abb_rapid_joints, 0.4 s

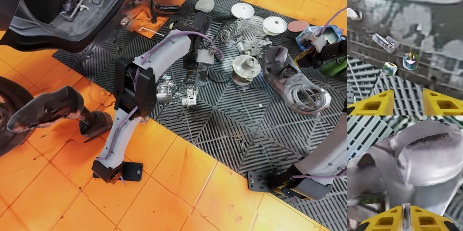R joints -23 144 135 -67 -27 -74, 524 -450 86, 37 34 -87, 79 -60 10, 7. L joints -30 148 136 -54 -4 62, 520 24 56, 39 -14 -91, -92 -1 -39, 28. Camera 75 68 565, 30 5 -95, 7 -100 -3
T_ROB_R: MoveAbsJ [-23.0,144.4,135.2,-67.5,-26.9,-74.1], vmax, fine, tool0;
T_ROB_R: g_MoveTo 6.6;
T_ROB_L: MoveAbsJ [-30.0,147.8,135.9,-53.7,-4.3,62.0], vmax, fine, tool0;
T_ROB_L: g_MoveTo 27.7;

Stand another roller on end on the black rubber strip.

T_ROB_R: MoveAbsJ [-23.7,143.9,135.4,-65.5,-26.4,-74.8], vmax, fine, tool0;
T_ROB_R: g_MoveTo 0.0;
T_ROB_L: MoveAbsJ [-30.9,147.6,135.6,-52.8,-3.5,62.5], vmax, fine, tool0;
T_ROB_L: g_MoveTo 26.9;
